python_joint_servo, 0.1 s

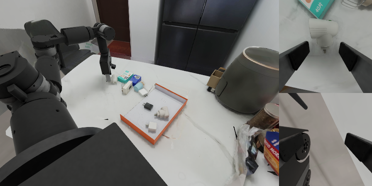R joints 92 -92 73 30 -10 -19 -157, 259 -404 -429, 23 3 -97, 6 -100 -2, 86. L joints -8 15 16 -71 -95 83 39, 417 720 55, 0 0 -100, -56 -83 0, 62. Torso joints 479. Base. Head 50 46. Camera 123 60 607, 45 53 -72, 76 -65 0
right.servo_j([1.604, -1.597, 1.267, 0.526, -0.166, -0.338, -2.746])
right.gripper.move(0.086)
left.servo_j([-0.132, 0.257, 0.273, -1.240, -1.651, 1.448, 0.681])
left.gripper.move(0.062)
torso.move(0.479)
base.move(0.000, 0.000, 0.000)
head.move(0.872, 0.802)

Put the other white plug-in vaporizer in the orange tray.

left.servo_j([-0.107, 0.260, 0.285, -1.240, -1.658, 1.413, 0.681])
left.gripper.move(0.061)
